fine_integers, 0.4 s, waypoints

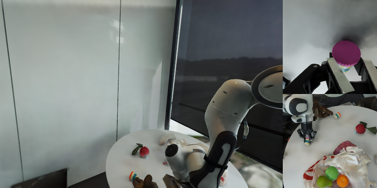R 385 56 24, -4 -50 -87, 100 -7 -1, 39. Camera 2 529 639, 94 -32 -14, -32 -95 7
38533,5607,2435,20049,18680,-5390,3853

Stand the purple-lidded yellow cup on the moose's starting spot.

41310,6809,4616,19739,20875,-5742,0
